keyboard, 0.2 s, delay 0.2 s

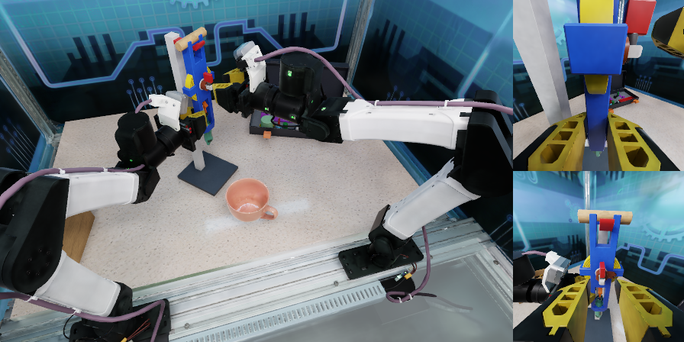R -74 343 553, -86 1 51, 51 -7 86, 34. L -141 435 570, 51 -1 86, 86 0 -51, 22. Camera 694, 0 75 66, 100 0 0

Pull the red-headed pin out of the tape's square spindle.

R> a4 w3 x1 L> r3 x22
